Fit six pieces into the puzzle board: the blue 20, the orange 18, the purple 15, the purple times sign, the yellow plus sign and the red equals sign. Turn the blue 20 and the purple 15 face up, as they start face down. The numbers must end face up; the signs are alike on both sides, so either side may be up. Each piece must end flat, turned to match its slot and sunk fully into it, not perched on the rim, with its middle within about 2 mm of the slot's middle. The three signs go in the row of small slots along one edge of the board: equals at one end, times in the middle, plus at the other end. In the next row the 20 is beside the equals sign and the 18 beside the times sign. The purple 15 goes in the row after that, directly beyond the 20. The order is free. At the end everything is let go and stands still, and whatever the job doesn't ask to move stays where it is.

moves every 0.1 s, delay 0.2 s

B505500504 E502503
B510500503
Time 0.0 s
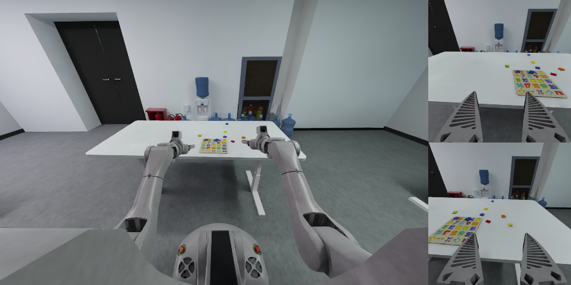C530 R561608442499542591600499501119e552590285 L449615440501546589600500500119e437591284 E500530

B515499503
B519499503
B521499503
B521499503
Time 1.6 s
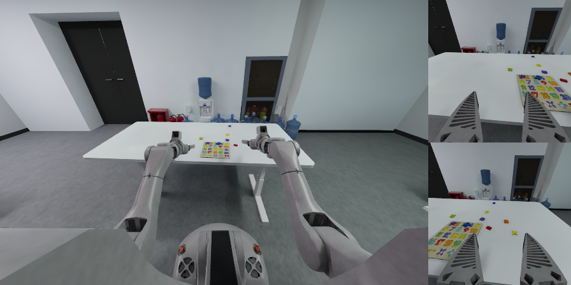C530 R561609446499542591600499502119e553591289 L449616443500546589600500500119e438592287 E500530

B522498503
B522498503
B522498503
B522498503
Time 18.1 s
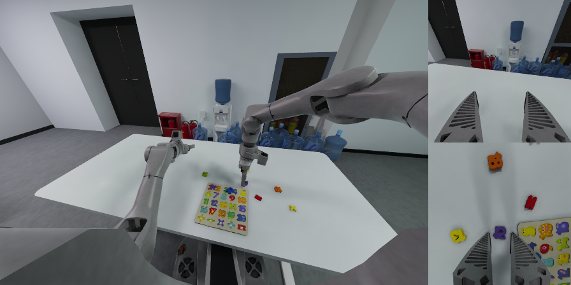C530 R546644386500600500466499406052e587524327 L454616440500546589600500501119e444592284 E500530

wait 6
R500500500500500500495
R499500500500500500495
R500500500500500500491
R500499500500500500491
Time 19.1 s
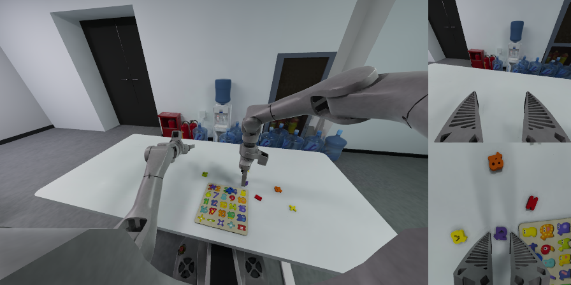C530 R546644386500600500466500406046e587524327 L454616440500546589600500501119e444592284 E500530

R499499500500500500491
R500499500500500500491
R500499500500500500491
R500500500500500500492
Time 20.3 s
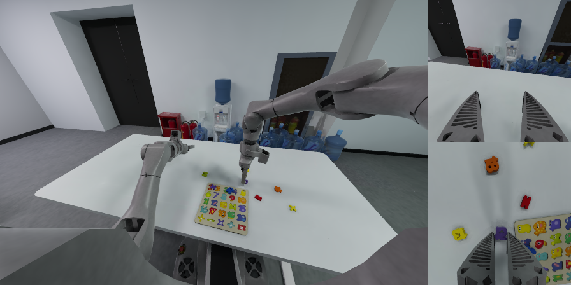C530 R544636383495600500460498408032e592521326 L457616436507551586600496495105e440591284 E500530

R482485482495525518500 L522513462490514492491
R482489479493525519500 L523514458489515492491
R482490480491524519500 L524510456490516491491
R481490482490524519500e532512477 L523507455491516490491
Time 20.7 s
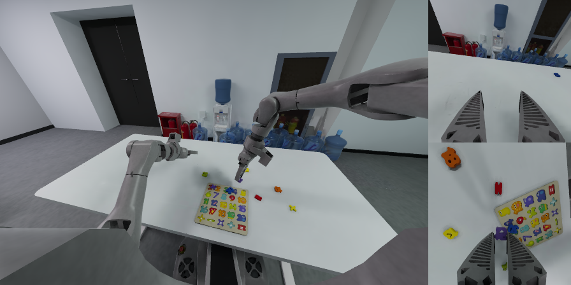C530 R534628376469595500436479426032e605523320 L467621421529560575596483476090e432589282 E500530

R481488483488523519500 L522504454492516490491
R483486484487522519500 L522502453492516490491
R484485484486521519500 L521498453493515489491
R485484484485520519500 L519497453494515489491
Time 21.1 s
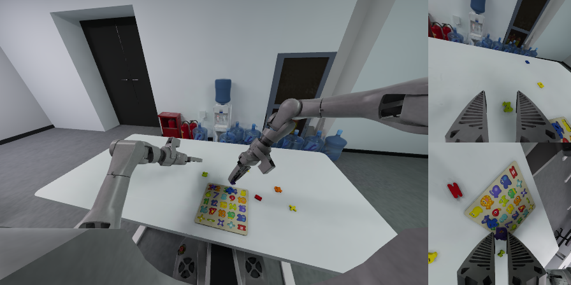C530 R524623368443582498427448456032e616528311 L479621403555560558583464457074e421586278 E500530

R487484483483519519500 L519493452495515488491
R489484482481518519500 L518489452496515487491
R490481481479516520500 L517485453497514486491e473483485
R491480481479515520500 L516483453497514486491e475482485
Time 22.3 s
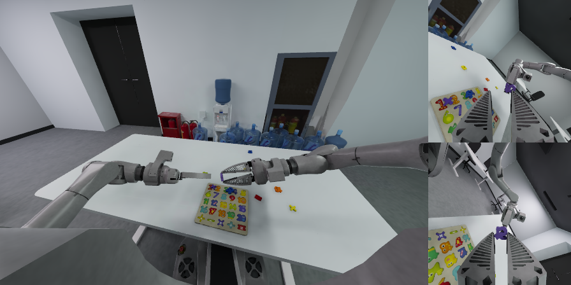C530 R513596348401515499487418555031e628544292 L499598350599513507515429431049e399572264 E500530

R500490488488500509500 L509487480500504492500e494493497
R499492489491499507500 L511489483500503493500e493491499
R497496492494500504500 L508497492
R495498494497500502500 L508499496
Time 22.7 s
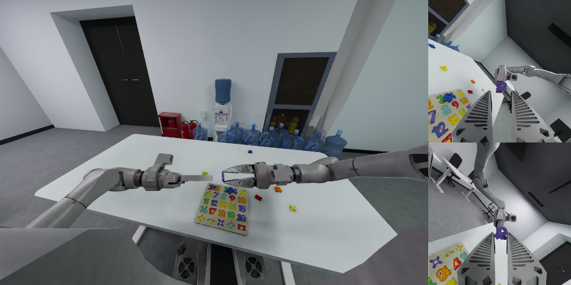C530 R513592344400502499498428569031e627547292 L503592341600501501501428431049e399572262 E500530

R496499497 L505499498
L503499498e498496502
L502499499e497495502
hold
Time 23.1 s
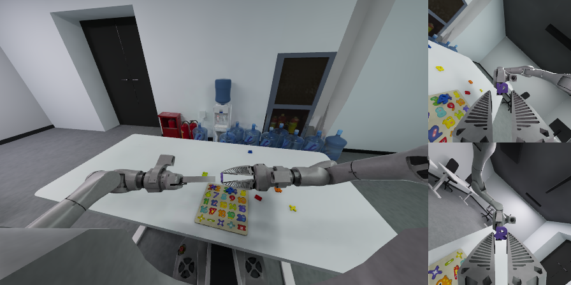C530 R512592342400500499499429570031e627548292 L505592340600500501501428431049e398571262 E500530

hold
hold
hold
L503497501
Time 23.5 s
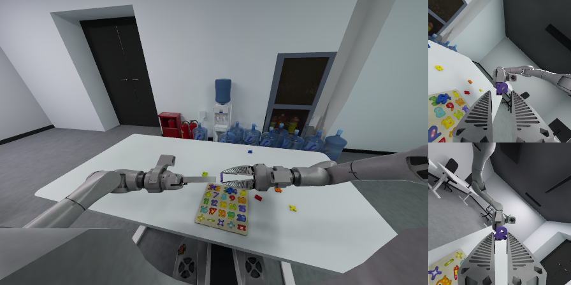C530 R512591342400500499499429571031e627548292 L505592341600500501501428431049e397570263 E500530

L506496502
L509495501
L511495500500501499500e499496506
L511496499e498495506
L507498502
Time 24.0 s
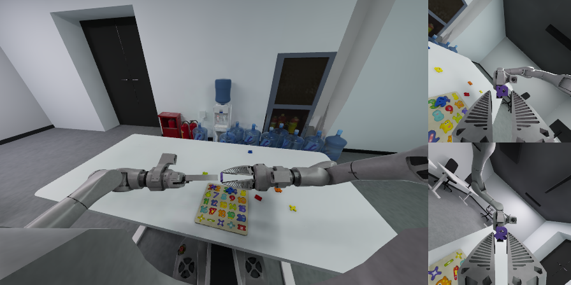C530 R512591342400500499499429571031e627548292 L509590341600499501500428431049e398570264 E500530

L505498500
L504498499
L503499499
L503499499
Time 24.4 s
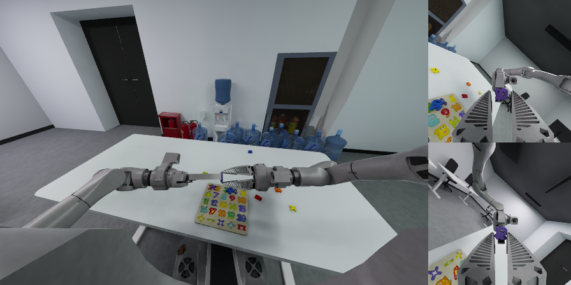C530 R512591342400500499499429571031e627548292 L510590342600499501500428430049e397569265 E500530

L502500498e496494502
L501500498e496493502
hold
hold
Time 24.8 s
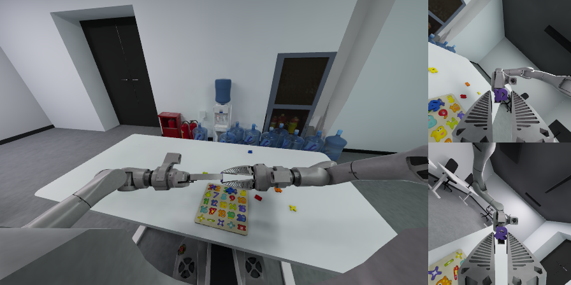C530 R512591342400500499499429571031e627548292 L511590342600499501500428431049e397569266 E500530

hold
hold
hold
hold
hold
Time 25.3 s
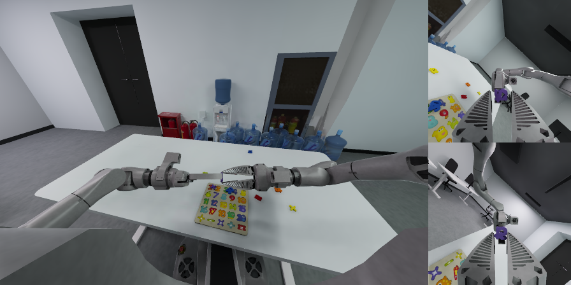C530 R512591342400500499499429571031e627548292 L511590342600499501500428430049e397568266 E500530

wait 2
L500499500501500500495
L500499500501500500495
L500499499500500500491
L501500499500500500491
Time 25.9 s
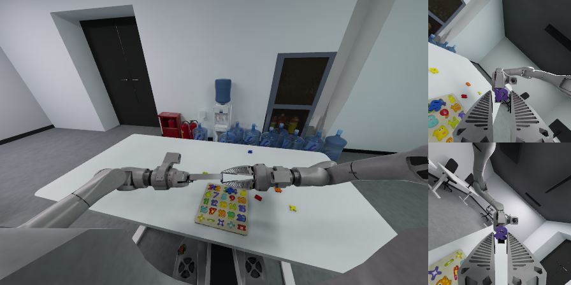C530 R512591342400500499499429571031e627548292 L511590342600499501500428430044e397568266 E500530

L500500499500500500491
L500500499500500500491
L500500500500500500492
L500500500500500500493
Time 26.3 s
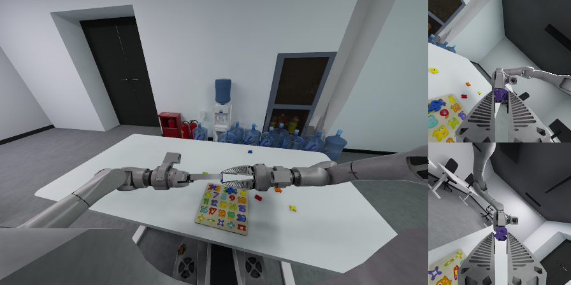C530 R512591342400500499499429571031e627548292 L511590342600500501500428430031e397568266 E500530

L500500500500500500495
L500500500500500500495
R501500500500500500514 L500500500500500500506
R501500500500500500510
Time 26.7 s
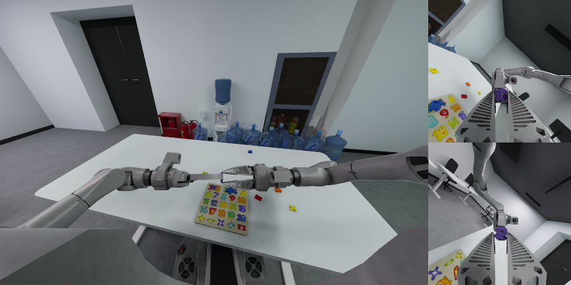C530 R512591342400500499499429571031e627548292 L511590342600500501500428430030e397568266 E500530

R501500500500500500505
hold
R502499499
R504499499 Le497494502
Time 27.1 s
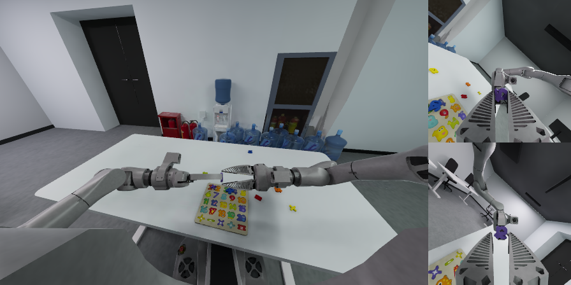C530 R512592343400500499499429571041e627548292 L511590342600499501500428430030e396567266 E500530

R509500500 L497501500501500501500e495491502
R512502501501500499500 L493502502502499503500
R516509503502500494500 L503509501505500507500
R520515504504499489500 L513516500508501512500
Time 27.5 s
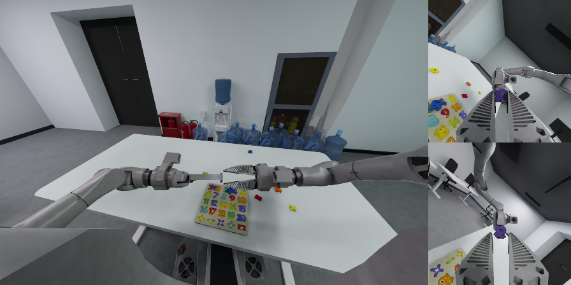C530 R515592343400501499499429571041e628547291 L510590342600501501502429429030e396566267 E500530

R524521510506499483500 L521524500512502517500
R527525513507500480500 L526530499514503521500
R531525516508499478500e511479488 L527531499515505523500
R535527516508499476500 L526530500515506523500
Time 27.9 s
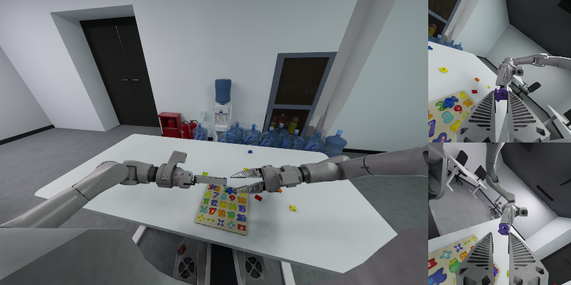C530 R524602344403523498482428567041e631541289 L517600343597524501515442420030e396564270 E500530

R538527516508498476500 L524528503515507523500
R541527515508497476500 L522526503515508524500
R544524515508497476500 L518522504514509524500
R547522515507496475500 L516520505514510523500
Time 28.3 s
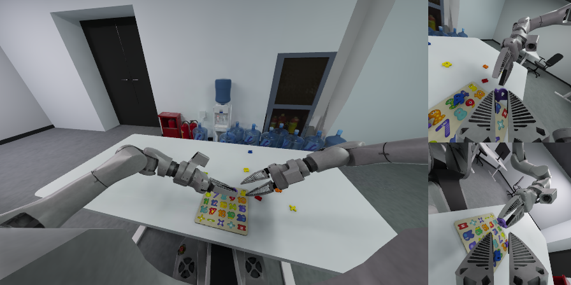C530 R540616348416555498455433559041e634534285 L527615342583556500523466409030e400562283 E500530

R550518516506496475500 L513517507513512523500
R552515515506495476500 L512514506512513523500
R554512515506495476500 L510510509511513523500
R555509514505494476500 L508508509510514523500e552439560
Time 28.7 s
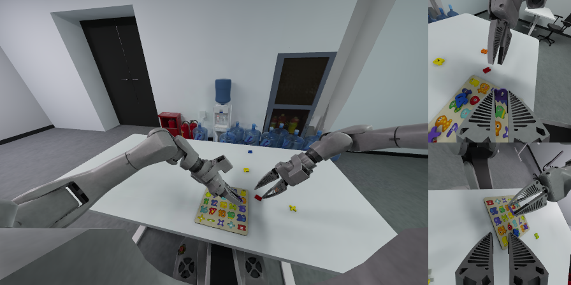C530 R560626352441581498430449550041e635528285 L532627342559581499515488402030e413554304 E500530

R554504514504494477500 L507505510509514523500e558423555
R551502513504494479500 L504499519510513522500
R546499512503495481500 L506497515507513519500
R542497510502496483500 L507498509505513518500
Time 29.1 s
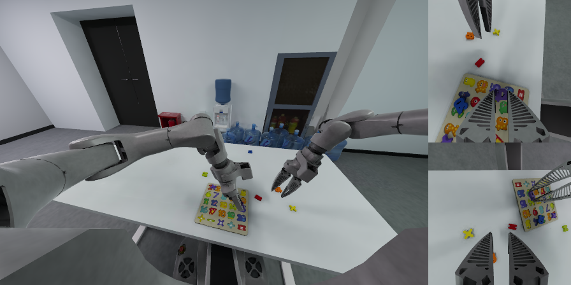C530 R583629356470595499413473541041e635524286 L533633343528596499497500400030e435534324 E500530

R536495510502496485500 L508501507504511515500
R531494509502496487500 L509502505503510512500e559460497
R525494508501497490500 L508507504501507509500e549470493
R521494507501497492500 L511507507502505506500
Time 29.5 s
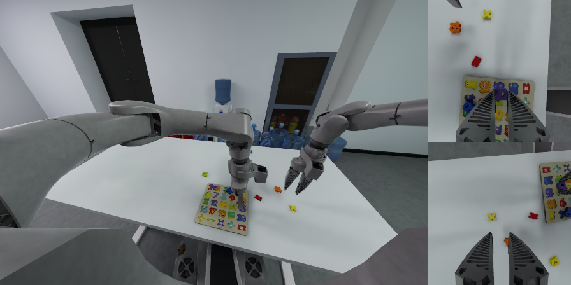C530 R598629359491600499407492536041e634521288 L534636344505600499481500402030e459517328 E500530

R515495505501498494500 L507509501500503503500
R510495504500499496500 L504509500
R505497504e498493503 L501506501
R501498502 L499504500e504496498
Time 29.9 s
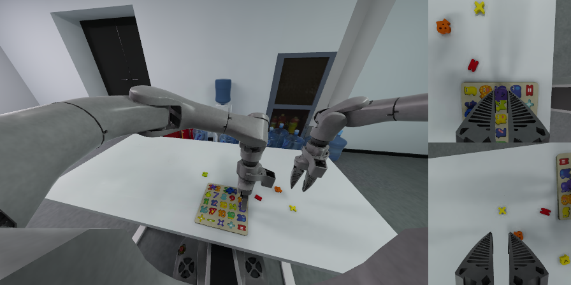C530 R604627360499600500406499534041e633519290 L537638345500600500477500403030e471512327 E500530

R498496504 L499503500e503495498
R499497503
R499498502
R499499502 L498502499
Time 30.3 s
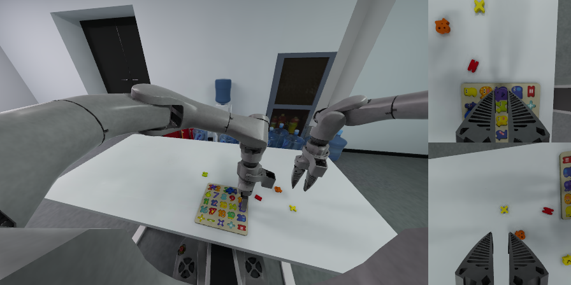C530 R605627360500600499406500534041e633518291 L538639346500600500476500403030e472511326 E500530

R499499502 L498501499
hold
hold
hold
L500502499
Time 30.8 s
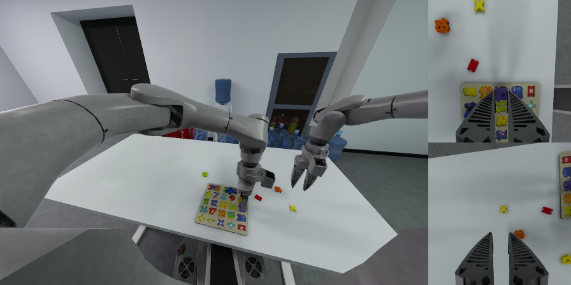C530 R605627361500600499406500534041e633518291 L537639345500600500477500403030e472511326 E500530

L500504499
L499504499
L499504500
L500503500e506492497
L500503501e508490496
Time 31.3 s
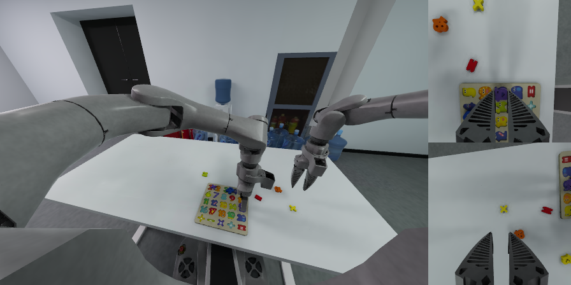C530 R605627361500600500406500534041e633518291 L537640345500600500476500403030e473511326 E500530

L503498504
L502499502
hold
Le503496498
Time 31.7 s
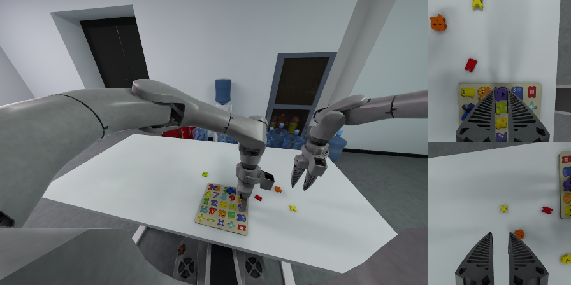C530 R605627361500600500406500534041e633518291 L537641345500600500477500403030e474509326 E500530

Le503496498
L501499502
hold
hold
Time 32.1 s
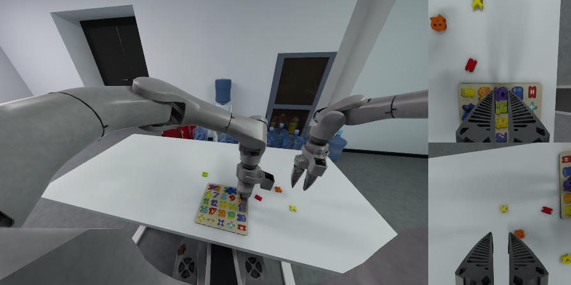C530 R605627361500600500406500534041e633518291 L537641345500600500477500403030e475508325 E500530

L500501500
L501502500
L500502500
L500502499
L500502499e506493497
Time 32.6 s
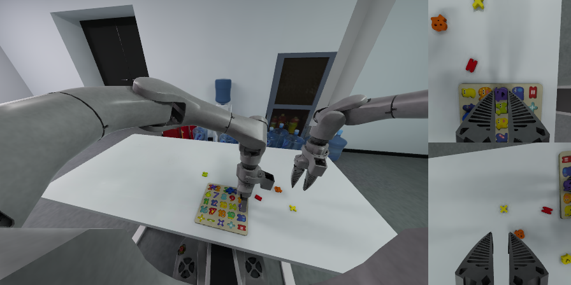C530 R605627361500600500406500534041e633518291 L537642346500600500477500403030e475508325 E500530

L500502499e507492496
L502499502
hold
hold
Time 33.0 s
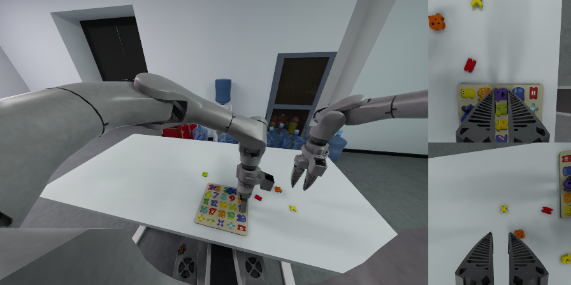C530 R605627361500600500406500534041e633518291 L537642345500600500477500403030e477507325 E500530

L499501500
hold
Le504495498
Le504495498
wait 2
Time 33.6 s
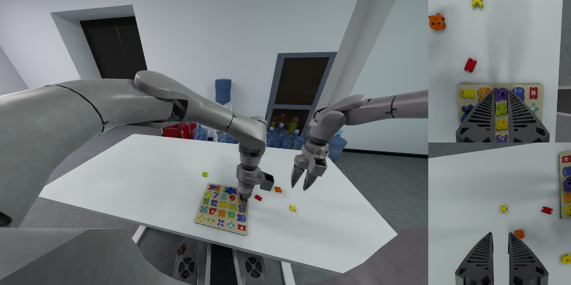C530 R605627361500600500406500534041e633518291 L537643345500600500477500403030e477506324 E500530

hold
hold
hold
L499500500501500500514
L500500500501500500507
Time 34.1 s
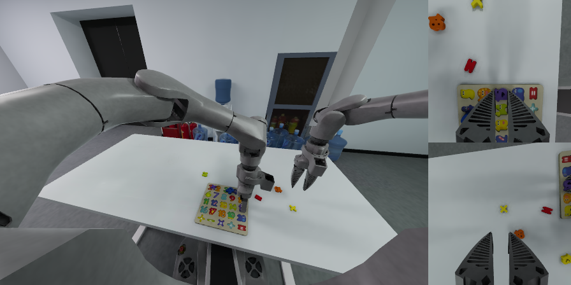C530 R605627361500600500406500534041e633518291 L537643345500600500477500403030e477506324 E500530

hold
L501499499
L500497499
L500495500e503492497
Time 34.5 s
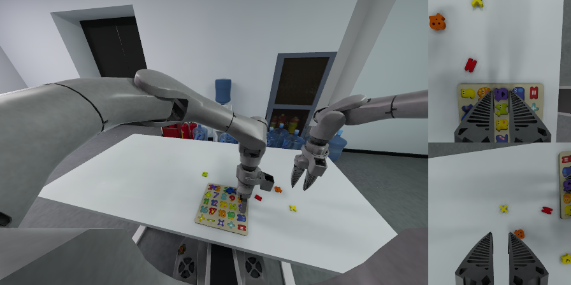C530 R605627361500600500406500534041e633518291 L537643345500600501476501403037e477505324 E500530

L499492501e503489496
L502489504
L497485511500505500519
L492482517500510500519
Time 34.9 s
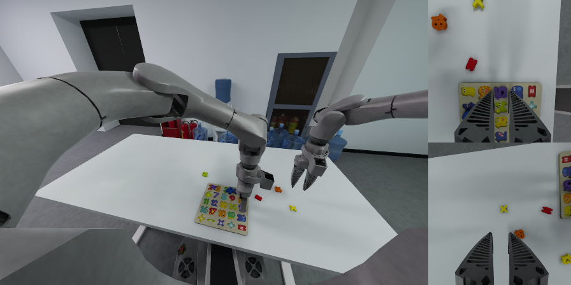C530 R605627361500600500406500534041e633518291 L537640346500600501477501403037e477502323 E500530

L486481532501516499510
L481484538501521499500
L482488539501522499500
L484492537501521499500
